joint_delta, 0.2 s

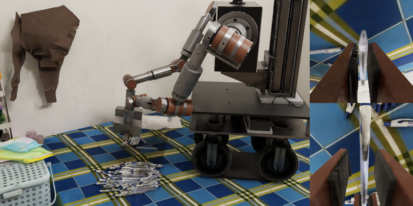R joints -58 105 89 -45 -13 73 110, 488 -82 110, 10 0 -100, -99 -7 -10, 22. L joints -117 -104 141 -49 -19 47 -149, 481 -26 103, 17 -44 -88, 99 6 16, 8. Camera 79 1705 952, 13 -93 -34, -99 -14 0

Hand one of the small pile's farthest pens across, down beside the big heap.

R500500500500500500500499 L500500500500500500500492
